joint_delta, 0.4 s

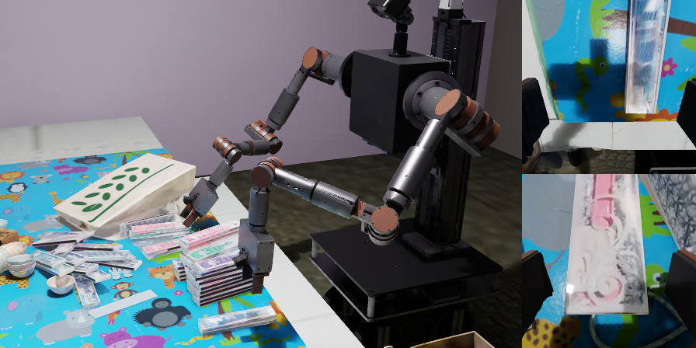R joints -67 74 67 -88 0 72 40, 608 -271 56, 63 -7 -77, -9 -100 1, 66. L joints -129 -67 124 -85 -37 101 -41, 588 385 156, 9 0 -100, -2 -100 0, 72. Camera 1034 1674 946, -32 -88 -34, -94 34 0

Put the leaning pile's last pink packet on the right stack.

R497502499509495487503474 L500500500500500500500499
